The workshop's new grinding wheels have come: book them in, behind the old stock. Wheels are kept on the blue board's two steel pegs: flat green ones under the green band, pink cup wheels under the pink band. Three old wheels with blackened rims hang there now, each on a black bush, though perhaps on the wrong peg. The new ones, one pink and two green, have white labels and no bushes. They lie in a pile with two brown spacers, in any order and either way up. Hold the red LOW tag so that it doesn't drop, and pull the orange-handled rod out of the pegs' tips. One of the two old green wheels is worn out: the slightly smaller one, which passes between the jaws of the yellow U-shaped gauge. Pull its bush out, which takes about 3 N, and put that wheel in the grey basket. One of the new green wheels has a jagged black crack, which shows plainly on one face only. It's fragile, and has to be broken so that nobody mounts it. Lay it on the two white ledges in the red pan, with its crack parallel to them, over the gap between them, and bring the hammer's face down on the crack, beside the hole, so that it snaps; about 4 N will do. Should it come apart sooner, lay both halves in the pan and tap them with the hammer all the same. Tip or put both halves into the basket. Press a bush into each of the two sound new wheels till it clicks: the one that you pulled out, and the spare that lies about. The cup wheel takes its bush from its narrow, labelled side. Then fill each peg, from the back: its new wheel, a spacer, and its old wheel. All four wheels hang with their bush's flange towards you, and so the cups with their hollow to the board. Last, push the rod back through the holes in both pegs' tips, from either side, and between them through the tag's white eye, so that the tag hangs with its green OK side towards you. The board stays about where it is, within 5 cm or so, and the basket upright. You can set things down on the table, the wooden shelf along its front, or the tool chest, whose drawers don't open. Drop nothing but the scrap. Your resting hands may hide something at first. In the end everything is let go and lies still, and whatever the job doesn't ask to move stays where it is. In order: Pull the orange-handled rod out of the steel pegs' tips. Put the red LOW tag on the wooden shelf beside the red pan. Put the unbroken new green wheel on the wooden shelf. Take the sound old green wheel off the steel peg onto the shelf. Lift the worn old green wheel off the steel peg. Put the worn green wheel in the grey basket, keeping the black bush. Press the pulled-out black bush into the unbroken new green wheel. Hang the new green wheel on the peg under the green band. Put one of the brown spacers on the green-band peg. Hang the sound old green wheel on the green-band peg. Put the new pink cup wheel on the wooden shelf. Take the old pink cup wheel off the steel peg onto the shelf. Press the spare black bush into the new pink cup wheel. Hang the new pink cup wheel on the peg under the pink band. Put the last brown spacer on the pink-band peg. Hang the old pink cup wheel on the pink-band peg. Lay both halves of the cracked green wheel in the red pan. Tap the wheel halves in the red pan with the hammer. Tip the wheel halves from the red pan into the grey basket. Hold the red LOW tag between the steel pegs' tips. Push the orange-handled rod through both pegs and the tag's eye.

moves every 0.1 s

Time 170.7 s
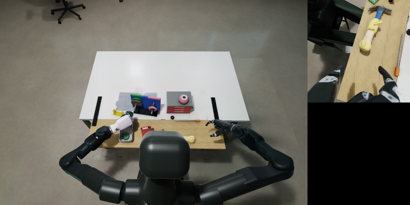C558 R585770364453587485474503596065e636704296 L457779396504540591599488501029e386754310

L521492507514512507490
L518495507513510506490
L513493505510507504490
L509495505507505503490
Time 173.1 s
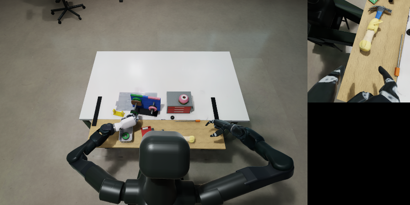C558 R585770364453587485474503596066e636704296 L464782401516522596599500483029e392758317

L498503505
L498505506501500499490
L499505506
L499505505
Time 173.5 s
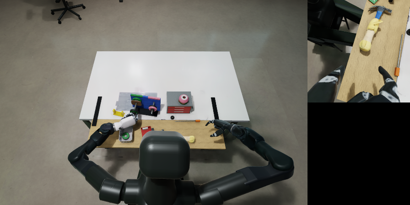C558 R585770364453587485474503596066e636704296 L463783403517520597599500483029e394759318

L500504503
L500503501
hold
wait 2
L499503502500501500490
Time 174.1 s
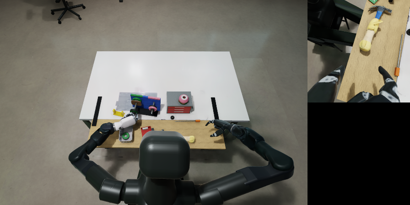C558 R585770364453587485474503596066e636704296 L463784404517520597599500483029e394759318

L498506504
L498505504
L500503504
L501501504
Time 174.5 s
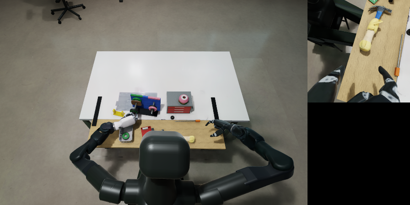C558 R585770364453587485474503596066e636704296 L462785405517520596598500482029e395760319

L501500505
L501500505499500500490
L500500504
Le503504500
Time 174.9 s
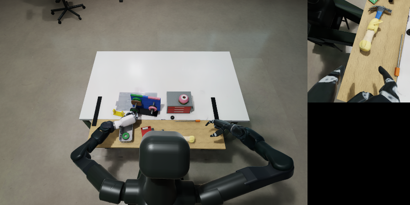C558 R585770364453587485474503596066e636704296 L463785407518520596598501482029e396760320

Le502505499
hold
hold
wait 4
L502502507
